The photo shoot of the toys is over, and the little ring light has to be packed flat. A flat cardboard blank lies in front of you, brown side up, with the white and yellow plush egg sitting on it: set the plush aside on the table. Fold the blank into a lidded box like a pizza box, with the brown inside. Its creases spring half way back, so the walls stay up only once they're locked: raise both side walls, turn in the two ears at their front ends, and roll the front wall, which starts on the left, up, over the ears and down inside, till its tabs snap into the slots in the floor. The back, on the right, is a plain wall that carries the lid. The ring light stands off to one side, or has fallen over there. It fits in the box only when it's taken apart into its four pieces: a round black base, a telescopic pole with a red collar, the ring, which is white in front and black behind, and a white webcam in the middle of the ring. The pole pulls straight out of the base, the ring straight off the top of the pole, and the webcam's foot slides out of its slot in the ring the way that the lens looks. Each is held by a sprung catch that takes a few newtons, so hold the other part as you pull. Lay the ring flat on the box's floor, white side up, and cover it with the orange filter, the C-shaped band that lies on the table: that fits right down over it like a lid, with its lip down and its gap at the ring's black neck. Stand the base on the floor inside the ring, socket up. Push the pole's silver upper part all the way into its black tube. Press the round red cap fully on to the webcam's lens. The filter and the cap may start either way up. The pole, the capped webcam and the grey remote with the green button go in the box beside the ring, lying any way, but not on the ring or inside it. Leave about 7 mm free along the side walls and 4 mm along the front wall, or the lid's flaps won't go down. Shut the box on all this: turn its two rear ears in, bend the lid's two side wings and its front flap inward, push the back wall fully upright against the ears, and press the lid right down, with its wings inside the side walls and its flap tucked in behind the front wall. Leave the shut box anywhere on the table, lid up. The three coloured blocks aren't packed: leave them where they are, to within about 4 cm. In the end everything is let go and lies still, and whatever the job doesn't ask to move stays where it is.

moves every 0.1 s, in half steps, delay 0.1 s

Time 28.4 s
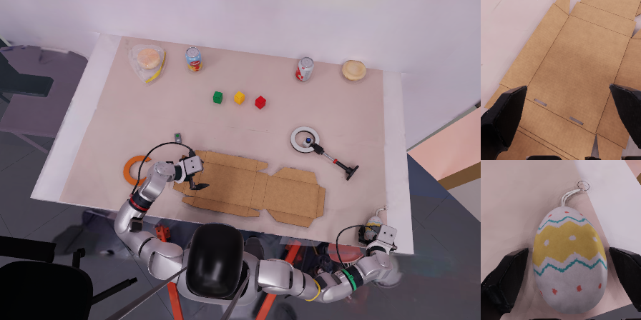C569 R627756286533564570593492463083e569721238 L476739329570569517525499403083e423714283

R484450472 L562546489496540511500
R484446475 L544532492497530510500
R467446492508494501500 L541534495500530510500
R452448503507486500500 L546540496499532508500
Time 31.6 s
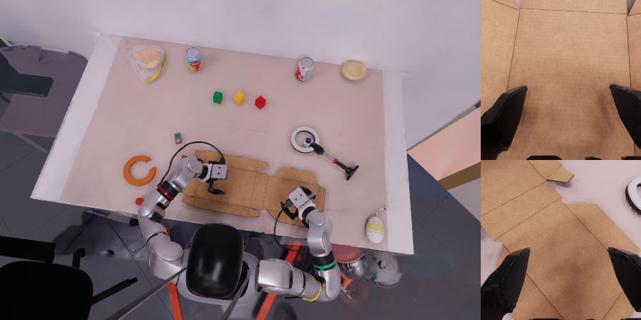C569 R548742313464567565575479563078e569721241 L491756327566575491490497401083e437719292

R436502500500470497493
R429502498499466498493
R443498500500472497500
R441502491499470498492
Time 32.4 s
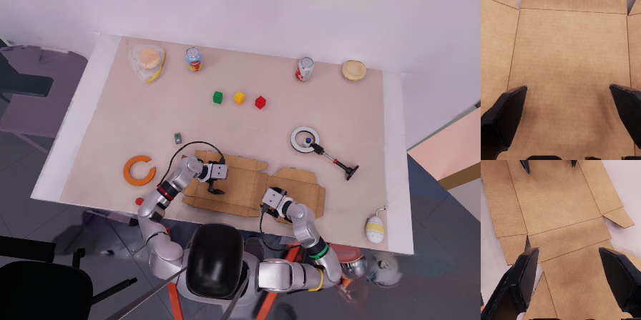C569 R526743310446570547546479586060e570720252 L491756327566575491490497401083e437719292

R421502474501458494489
R420506469501456494492
R427510472498458494488
R434508474498464497492e488496548
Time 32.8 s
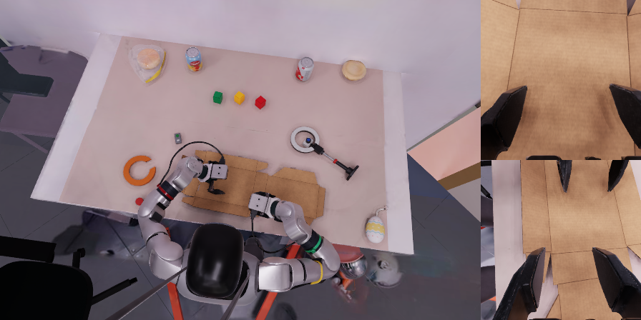C569 R515744306439572534526477594048e570719257 L491756327566575491490497401083e437719292

R446504480500470497500
R465504486499482498500
R469502488500484500493
R470498493501486502493
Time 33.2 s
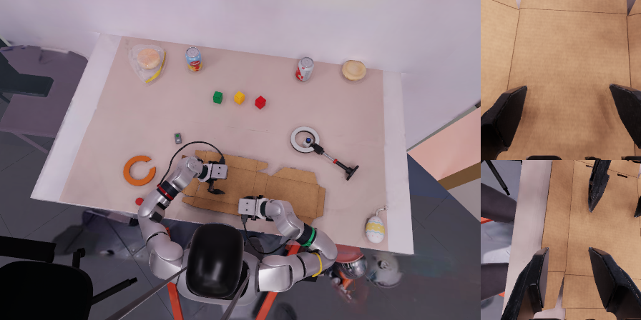C569 R506745302436574522508478597041e568718264 L491756327566575491490497401083e437719292

R471498494501486502500
R475496496503488500500
R479496498503490500500
R480496500503490500500
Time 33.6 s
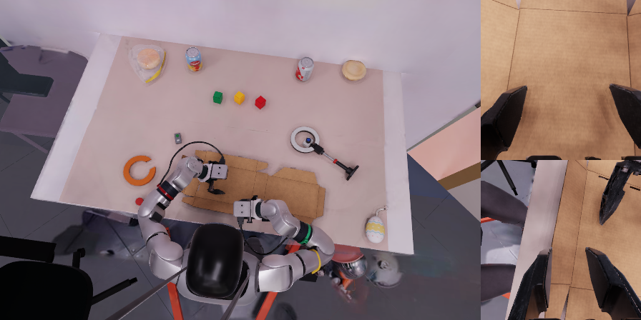C569 R502746300435574515499479598034e566719268 L491756327566575491490497401083e437719292

R480496500502490499500
R480496503503492500500
R485496503
R492496506
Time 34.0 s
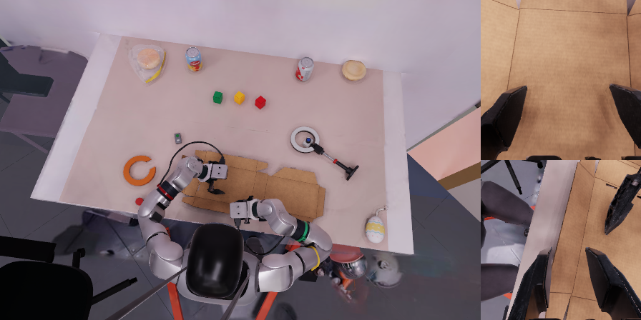C569 R499746298434575511493479598034e565719270 L491756327566575491490497401083e437719292

R494494509
R494494509
R494492509
R494492509e499492508
R496494508
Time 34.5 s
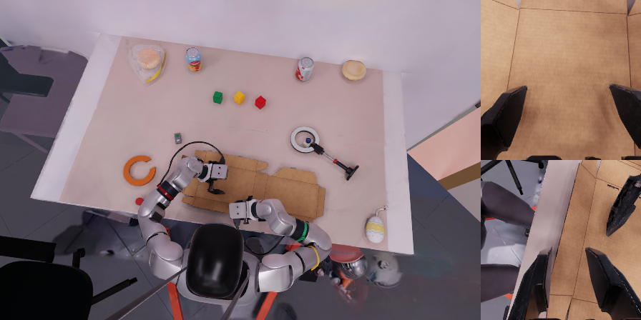C569 R499746299434575512493479597034e565719270 L491756327566575491490497401083e437719292

hold
hold
hold
hold
hold
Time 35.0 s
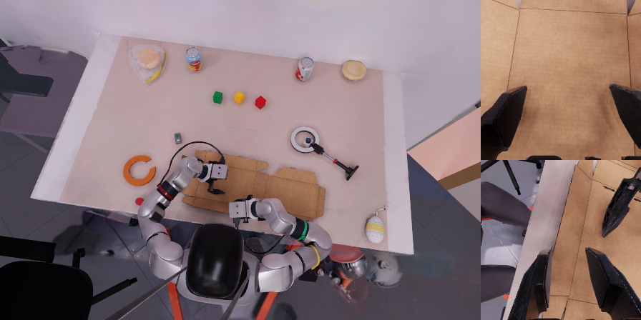C569 R498746299434574512493478597034e565718271 L491756327566575491490497401083e437719292

L500506500
L500512500
L500514500
L499518498
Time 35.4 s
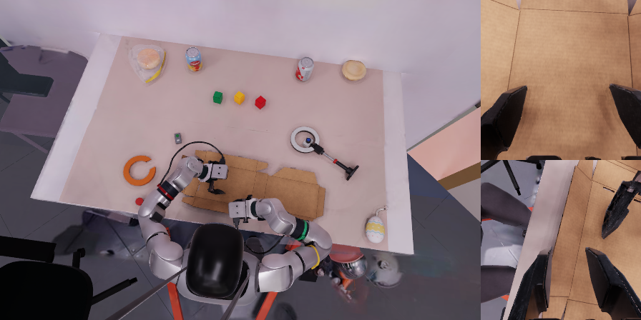C569 R498746299434574512493478597034e565718271 L492757327566574491490498401083e437719292

L499520498
L499518498
L499518498
L498520497
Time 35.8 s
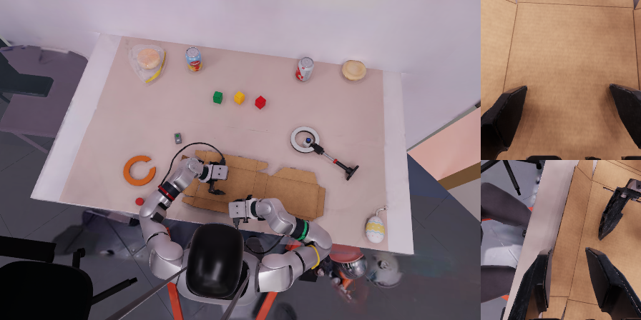C569 R498746299434574512493478597034e565718271 L492759327566574492490498401083e438721292

L498518497
L500500500500500500500
hold
hold
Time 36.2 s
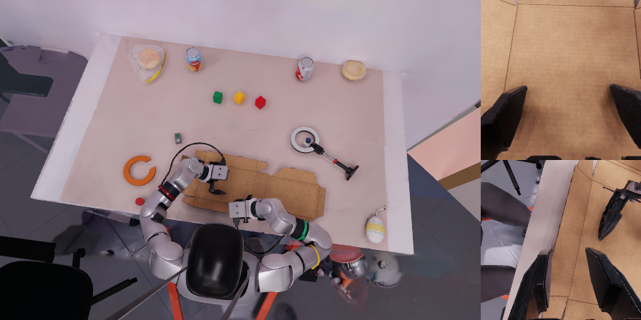C569 R498746299434574512493478597034e565718271 L492759327567574491488499401083e438721292

hold
hold
R497514492 L500506500
R493530483 L500512500
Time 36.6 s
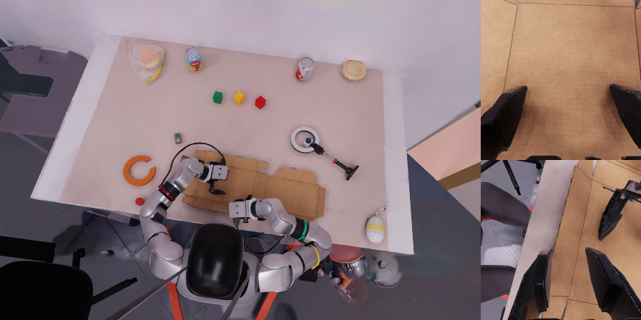C569 R498746299434574512493478597034e565718271 L492759327567574492489498401083e438721292

R493540488 L500512500
R494538495 L497510500
R497538502 L496510498
R498538504 L496510498
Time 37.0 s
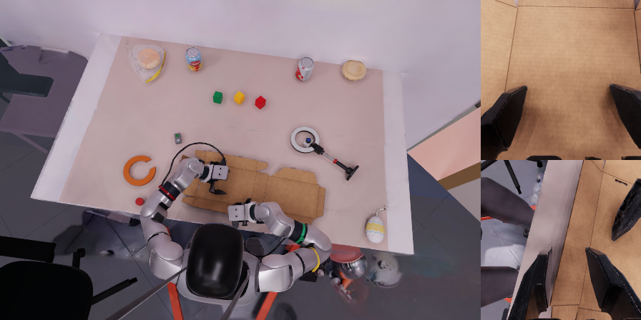C569 R498752298434574512494478597034e565721269 L493759327567574491488499401083e438721292

R501522519507504500500 L496510498
R505506534514512499500 L496510498
R503498528512510499500 L496510498
R505494531517516500500 L496512498
